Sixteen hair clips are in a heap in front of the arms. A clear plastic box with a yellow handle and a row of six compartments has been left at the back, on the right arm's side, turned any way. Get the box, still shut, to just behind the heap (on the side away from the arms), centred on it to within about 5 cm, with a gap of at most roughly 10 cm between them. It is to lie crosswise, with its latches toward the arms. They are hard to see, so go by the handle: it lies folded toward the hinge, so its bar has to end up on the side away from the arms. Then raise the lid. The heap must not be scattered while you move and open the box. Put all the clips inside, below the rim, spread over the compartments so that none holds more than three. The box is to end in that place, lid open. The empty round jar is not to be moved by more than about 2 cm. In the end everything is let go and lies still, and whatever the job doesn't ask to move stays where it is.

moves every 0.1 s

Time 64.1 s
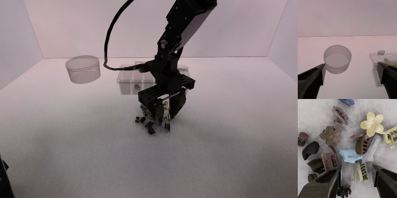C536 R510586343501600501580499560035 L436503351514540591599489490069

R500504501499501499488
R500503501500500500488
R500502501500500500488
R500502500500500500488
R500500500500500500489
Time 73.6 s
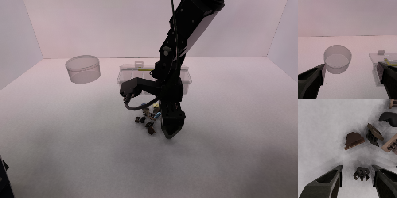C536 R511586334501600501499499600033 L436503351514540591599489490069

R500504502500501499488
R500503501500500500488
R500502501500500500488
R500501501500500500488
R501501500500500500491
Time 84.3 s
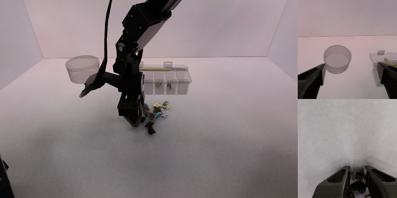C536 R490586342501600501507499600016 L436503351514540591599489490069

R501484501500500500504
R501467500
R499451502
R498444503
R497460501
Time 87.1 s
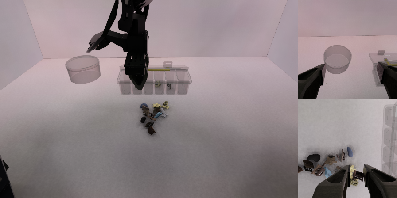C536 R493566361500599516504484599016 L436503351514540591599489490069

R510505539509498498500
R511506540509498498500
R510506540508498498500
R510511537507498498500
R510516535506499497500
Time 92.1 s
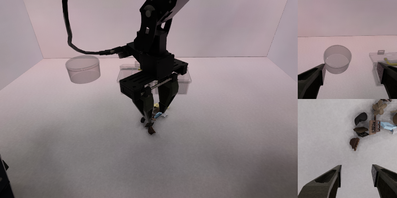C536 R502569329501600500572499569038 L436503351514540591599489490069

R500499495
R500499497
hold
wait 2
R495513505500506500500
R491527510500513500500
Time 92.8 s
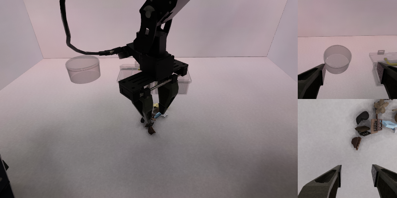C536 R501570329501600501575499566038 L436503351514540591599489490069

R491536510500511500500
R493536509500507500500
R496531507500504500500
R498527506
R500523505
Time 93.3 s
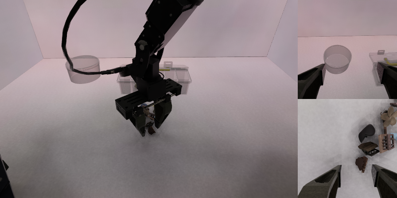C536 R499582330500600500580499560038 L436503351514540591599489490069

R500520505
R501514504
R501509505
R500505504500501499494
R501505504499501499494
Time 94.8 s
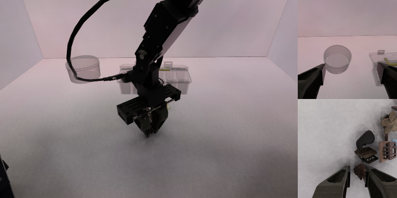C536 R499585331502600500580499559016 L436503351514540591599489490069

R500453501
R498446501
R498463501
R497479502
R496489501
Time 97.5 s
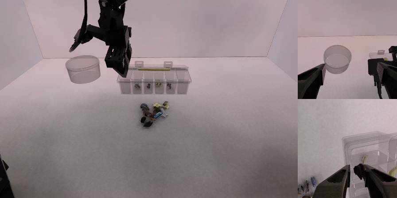C536 R480566378502595530506470595016 L436503351514540591599489490069

R496514525503493497500
R500522518501497498500
R502528513
R503532511
R504532512
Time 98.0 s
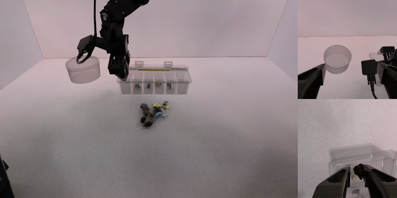C536 R479574384501595532500468595016 L436503351514540591599489490069

R505522510500501499514
R504514505500501499505
R503507502
R503505502
R503505501
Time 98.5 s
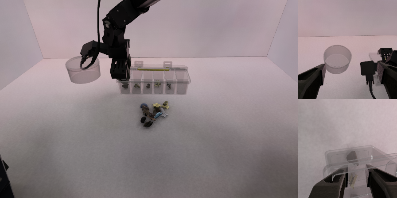C536 R479577386502595532500468595021 L436503351514540591599488490069

R503505502
R503504501
R503484495
R502462488
R508460484498497500500
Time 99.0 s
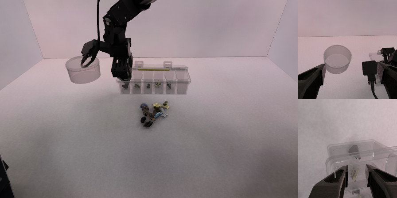C536 R481574384504595531500469595021 L436503351514540591599488490069

R511465483497492501500
R521482478494486499507
R530490479493483499507
R535492480492482498510
R537494480492483498506
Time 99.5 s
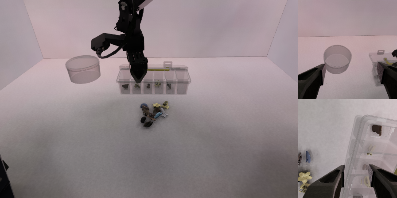C536 R492569375500598521476480595031 L436503351514540591599488490069

R536494479491483498508
R535495478491482499506
R524496484494489499500
R521496486495491499506
R521497485495489499505
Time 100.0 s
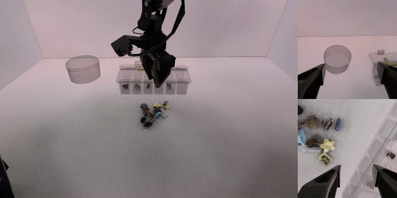C536 R504569368500599510455491589041 L436503351514540591599488490069

R522497484495489499500
R516496489496494499500
R513497490497495499506
R513497491497494500506
R513498490497494500500
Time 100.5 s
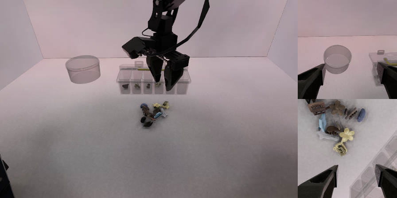C536 R510569364500600505445496583047 L436503351514540591599488490069

R512497492497495499500
R511498492497496499500
R510498492497496499500
R510499492497496499500
R510498492498496499500
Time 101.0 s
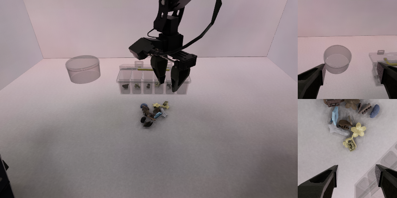C536 R513569363501600502439499580047 L436503351514540591599488490069

R508498493498497500500
R505498495
R503498496
R503498496
R503498496
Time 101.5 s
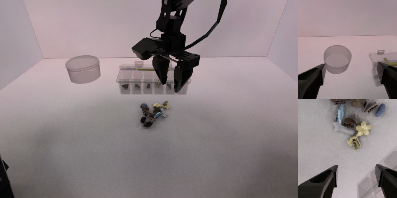C536 R514569362501600501438499578047 L436503351514540591599488490069

R502499497
R502500498
hold
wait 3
R497506498500507500500
R494513495500514500500
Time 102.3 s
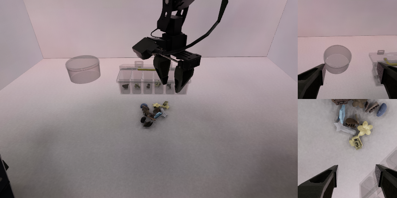C536 R515569361500600501442499581047 L436503351514540591599488490069

R492520493500519500500
R491526491499518499500
R493531490499513498500
R495533491499508498500
R497534492498503499500
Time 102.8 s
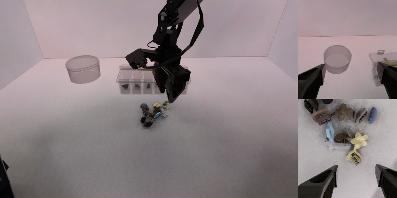C536 R512577360500600502462498592047 L436503351514540591599488490069

R498532495
R499527495
R500525495
R500518496
R500512496
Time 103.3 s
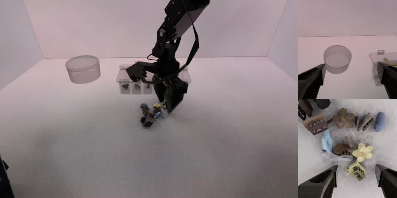C536 R512584359500600502462498592047 L436503351514540591599488490069

R500509496499500498494
R499507497499500499494
R499507496499500499488
R499507496499500499488
R498505497500500499488
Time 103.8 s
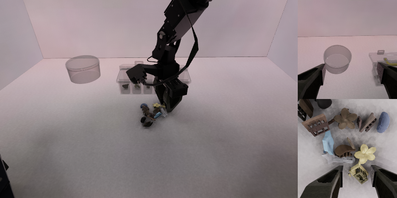C536 R512586359500600501462499593032 L436503351514540591599488490069

R499504498500500499488
R499501499500499500488
R500501500500499500488
R500500501500500500489
R500501500500500500490
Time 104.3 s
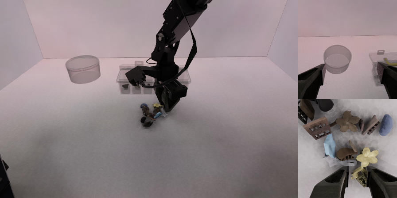C536 R512586358501600501462500593020 L436503351514540591599488490069

R500500501500500500494
R500500501500500500494
R500483501500500500494
R500467500500500500504
R499451502
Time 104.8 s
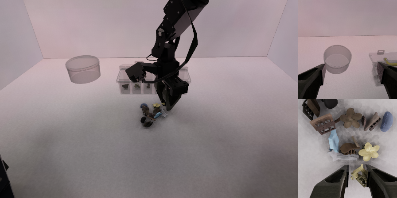C536 R512582358502600499462501593020 L436503351514540591599488490069

R498445503
R497460502
R497477502
R497489502
R496490502
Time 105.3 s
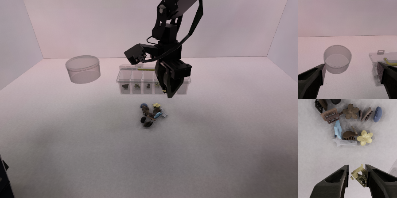C536 R512572358502600500463501593020 L436503351514540591599488490069

R496490503
R496492503
R498496502
R499498501
hold
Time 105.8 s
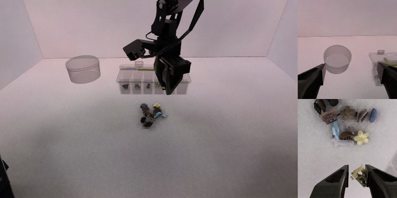C536 R512570358501600501462500593020 L436503351514540591599488490069

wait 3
R509497513505506501500
R517496525510512502500
R525497533512517502500
R530498535513519502500
R530498533513518501500
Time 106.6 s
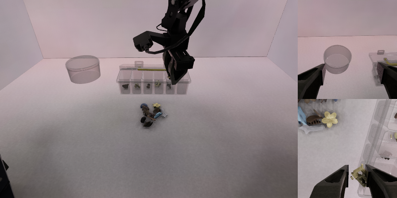C536 R518567370499599517481483597020 L436503351514540591599488490069

R529497532513518502500
R525501529511515501500
R522505525509513501500
R516515518505508501500
R511527512501504500500
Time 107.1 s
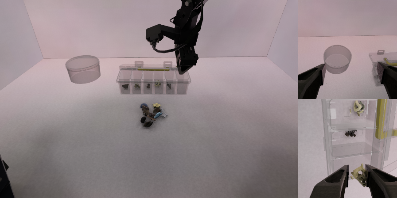C536 R525567382500595533499467595020 L436503351514540591599488490069

R507536508
R506537507
R504526505499502499514
R505518502499502499505
R504511500
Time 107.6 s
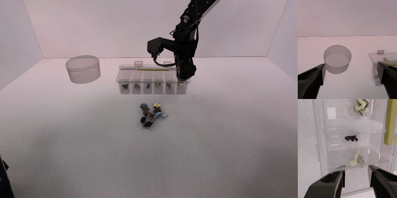C536 R526575385501594533499467594027 L436503351514540591599488490069

R504510499
R504510499
R504509499
R503507499
R502486493
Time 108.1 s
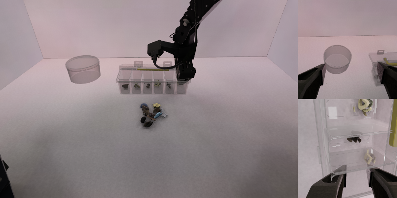C536 R526577384502595532500468595025 L436503351514540591599488490069

R501466487
R498465485499504501500
R493474484499507502500
R490487483498513503500
R489493482497517503500
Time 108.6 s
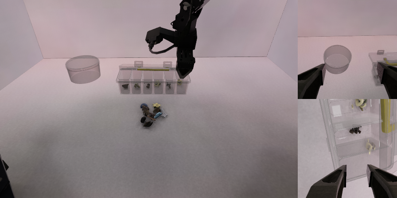C536 R526568379504596529514471595025 L436503351514540591599488490069

R488494482496519503504
R486495483497519504500
R485495484497519504505
R485495485497519504500
R484495485497519504500
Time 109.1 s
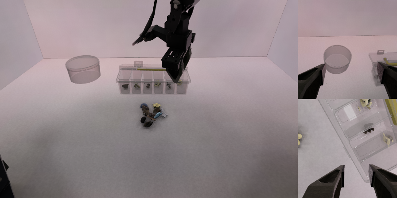C536 R521568372508597521546478586030 L436503351514540591599488490069

R485497484497519503500
R484498484497519503500
R484499483496519504500
R485501483496519504506
R486501483496519503506
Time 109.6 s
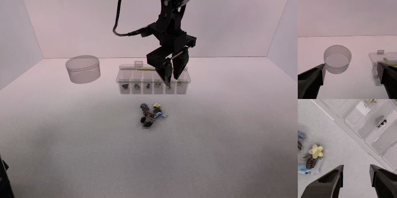C536 R515567366507599514573485567034 L436503351514540591599488490069

R486501482495519503505
R485501483496519503500
R485501483496519504500
R485502482496519503500
R487501483496518503505
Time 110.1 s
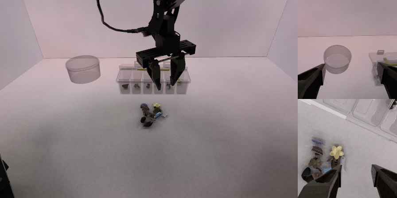C536 R510568359505600506591493540038 L436503351514540591599488490069

R488501485496514503505
R490501488497512502500
R493500492498506501500
R494501492498505501500
R493501491498507501500
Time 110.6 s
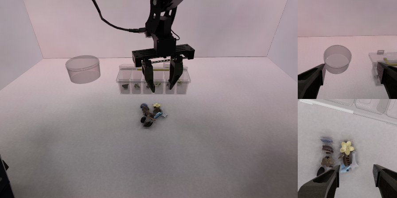C536 R507568356503600502597497524042 L436503351514540591599488490069

R492501490498508501500
R492501490498508501500
R493501491498506501500
R495501494
R497501496
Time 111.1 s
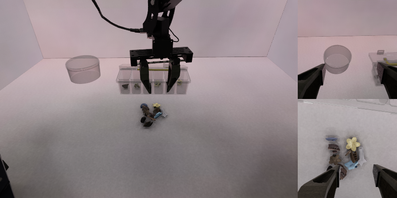C536 R505568354501600500599499514042 L436503351514540591599488490069

R499501496
R499501497
R498500496
R499501497
R500501498
hold
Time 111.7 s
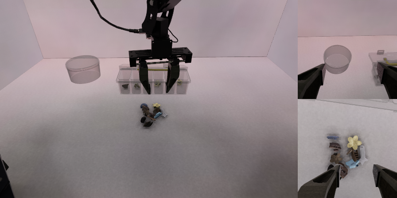C536 R504568353501600500599499514042 L436503351514540591599488490069

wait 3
R499512506500507500500
R498525513500513500500
R497531514501513500500
R498530515501509501500
R500526512501505501500
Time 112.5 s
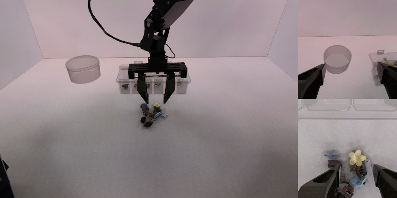C536 R503580356502600499600498501042 L436503351514540591599488490069

R500522509501503501500
R500516507
R501514506
R501507506
R500502506
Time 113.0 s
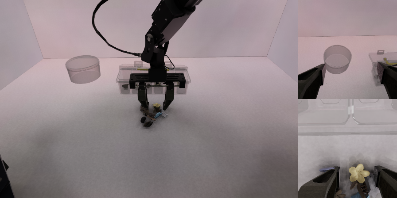C536 R503587356501600499600499500042 L436503351514540591599488490069

R501500506501501501494
R502501505501501500494
R502499505501501500488
R502500504500501500488
R502499503500501500488
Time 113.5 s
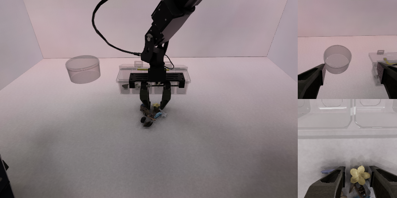C536 R503587357501600500600499499026 L436503351514540591599488490069

R502500503500501500488
R502500502500500500488
R500499501500500500489
R499499500500500500494
R500499501500500500494
